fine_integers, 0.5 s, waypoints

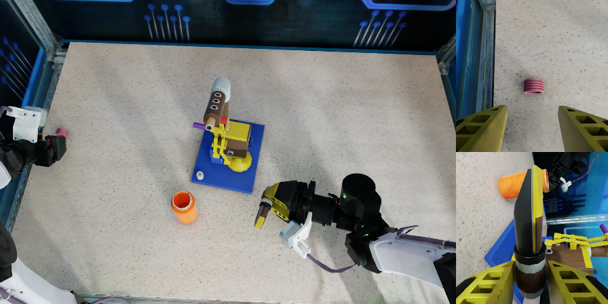R 270 -54 102, 28 93 -25, 24 18 95, 28. L 416 483 50, 70 -8 -71, -11 -99 0, 48. Camera 34 34 826, 43 1 -90, 4 -100 1
27043,-5383,10204,5698,23589,18756,2764,41643,48331,4995,28608,-1597,11796,4834

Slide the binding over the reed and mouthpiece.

27051,-5387,10206,5688,23586,18751,0,43484,48023,2774,28621,-1440,11876,4872
